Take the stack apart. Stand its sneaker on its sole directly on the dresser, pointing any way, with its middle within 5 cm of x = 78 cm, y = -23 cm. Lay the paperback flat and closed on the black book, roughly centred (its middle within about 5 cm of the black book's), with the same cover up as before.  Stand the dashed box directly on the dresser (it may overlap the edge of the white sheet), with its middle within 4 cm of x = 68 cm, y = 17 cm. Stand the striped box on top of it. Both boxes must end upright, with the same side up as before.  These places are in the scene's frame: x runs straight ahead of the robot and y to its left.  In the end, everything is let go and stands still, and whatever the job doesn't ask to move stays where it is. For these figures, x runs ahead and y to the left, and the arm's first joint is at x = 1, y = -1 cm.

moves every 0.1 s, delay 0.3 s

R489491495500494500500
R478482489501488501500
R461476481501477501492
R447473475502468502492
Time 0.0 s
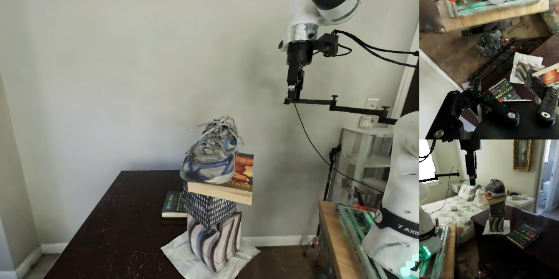C516 R566510409498599487447488416088e660447342

R442477472501462501491
R441481473501459500500
R443487475500459500494
R445490477500458501500
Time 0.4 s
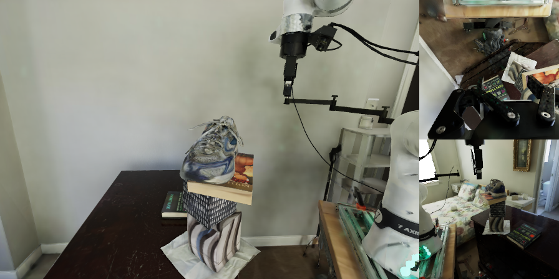C516 R557505404498599490467490406080e658446346

R446492479500458501493
R446493479501458502500
R446494479501458502494
R445496479501458502500
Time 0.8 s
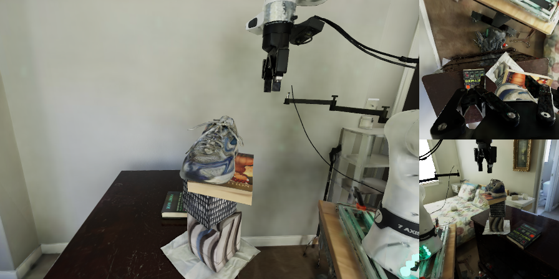C516 R542503395502600493507492401073e650442352

R444498479502458502493
R443500479502457503500
R440504478502457503493
R438507477502457502500
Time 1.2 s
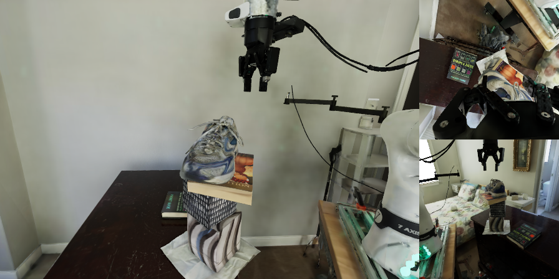C516 R528503388503600495547494412066e640440356

R441518479503461502493
R444527481502464502500
R459531488502474501495
R474531495501483501500
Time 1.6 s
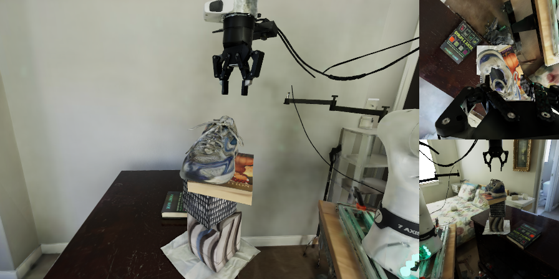C516 R512506380501600498579498439058e630439358

R486518500501491501500
R493507501500495501500
R497499501500497502500
R498496501500497502500
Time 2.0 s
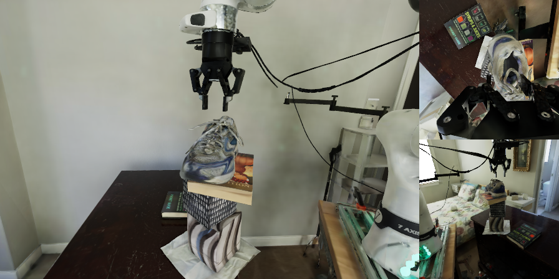C516 R501516376502600500592498460053e619439358

R498496501500498502500
R499496501
R499497501
R500497501
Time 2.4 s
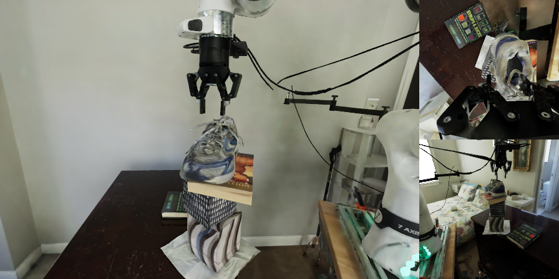C516 R500517376502600500593498462053e618439358

R501498501
hold
hold
hold
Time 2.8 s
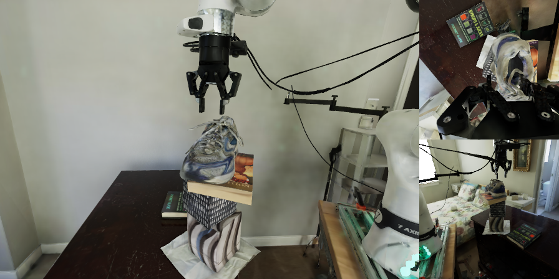C516 R500517376501600500593500463053e618439358

R501502500
R501502499
hold
hold
hold
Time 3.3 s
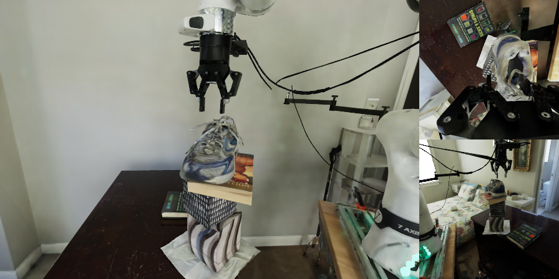C516 R500516376500600500593500464053e619439358

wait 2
R500510499
R500521499
R501527499
R501529500
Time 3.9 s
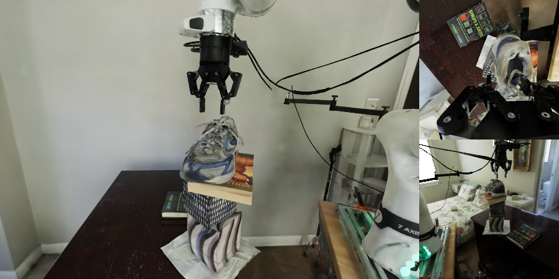C516 R500517376500600500593500464053e619439358

R500526500
R499523501
R498521502
R498520502
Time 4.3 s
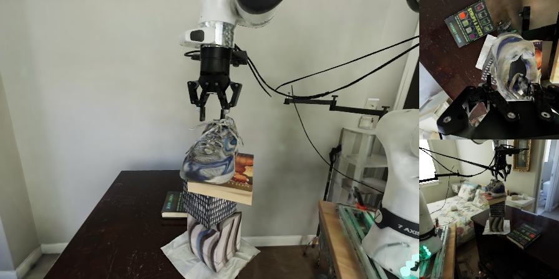C516 R501524376500600500593500464053e619439358

R497519502
R497519502
R497514502500501499460
R497510502500501499460
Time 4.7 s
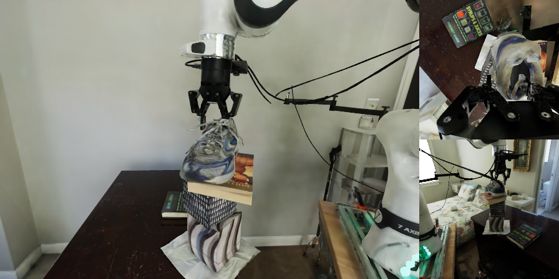C516 R501529376500600500593500464053e618439359

R496506501500501499460
R496503502500501500460
R496503501500501499469
R497502501500501499473
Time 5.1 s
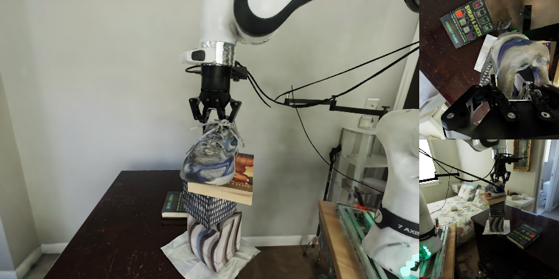C516 R501533376500600500593500464035e618439359

R498502501500501499474
R498501501500501499474
R498501500
hold
